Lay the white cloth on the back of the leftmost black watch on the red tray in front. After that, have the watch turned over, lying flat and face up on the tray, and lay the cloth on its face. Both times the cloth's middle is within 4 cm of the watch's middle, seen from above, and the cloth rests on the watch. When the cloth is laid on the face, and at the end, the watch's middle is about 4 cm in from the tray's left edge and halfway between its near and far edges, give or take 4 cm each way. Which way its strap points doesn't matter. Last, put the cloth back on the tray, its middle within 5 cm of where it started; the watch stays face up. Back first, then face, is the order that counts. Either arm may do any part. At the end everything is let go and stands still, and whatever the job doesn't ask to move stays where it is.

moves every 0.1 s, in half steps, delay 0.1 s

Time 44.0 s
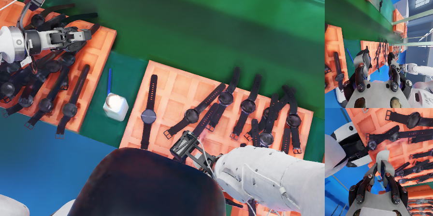C578 R527769276475596513565506576009e563634249 L455733353582547532554418480049e380728261

R477486550507492495492
R472496560502490499492
R468498566501490502492e496524523
R467502564501492502492e499528526
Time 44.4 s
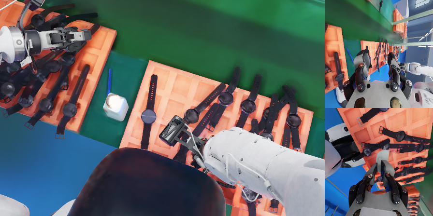C578 R523766287478596516559501580009e557634251 L455733353582547532554418480049e380728261

R464506566501492502492
R464508566501492502492
R474506544500494500492
R474506544500494500492
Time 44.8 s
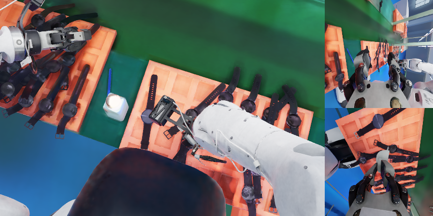C578 R517767300477596515555501583009e555639256 L455733353582547532554418480049e380728261

R468508556500492500492
R464508566501492502492e496544529
R474506544501494502492e506536521
R474506544501494502492
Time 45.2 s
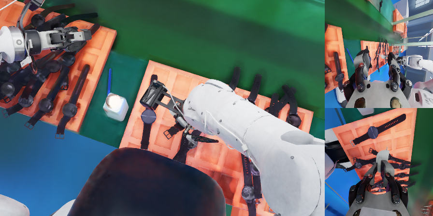C578 R512768311477596514551500586009e552645261 L455733353582547532554418480049e380728261

R470506555498492501492
R464508566501492502492
R473508545e504542520
R474508544501494502492e505548519
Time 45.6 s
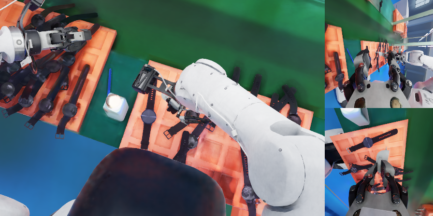C578 R507769322476596513546500589009e550653265 L455733353582547532554418480049e380728261

R468508556499494503492
R462508567501494502492
R471508541
R471520520501496502492e499548513
